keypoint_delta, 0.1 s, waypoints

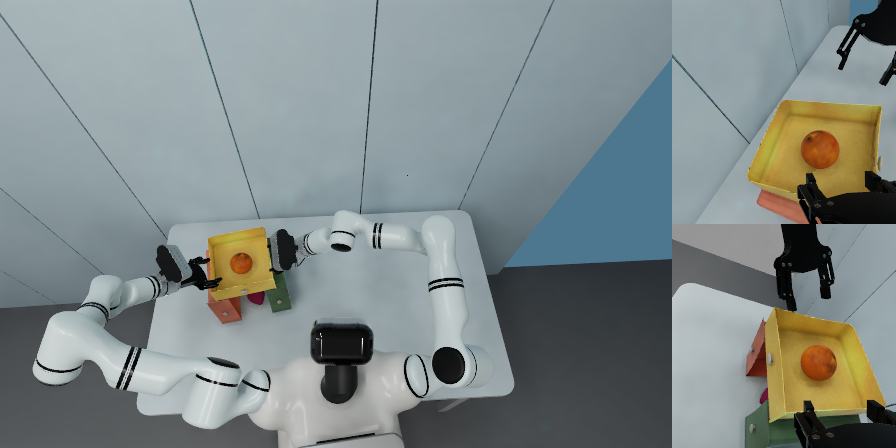R -190 1049 528, -62 76 18, -12 -33 94, 62. L -367 1058 490, 41 74 54, 57 25 -78, 61. Camera 1371, -1 85 52, 100 1 0

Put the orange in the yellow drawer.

R542517488501503495501501504 L499498476497501509466514497
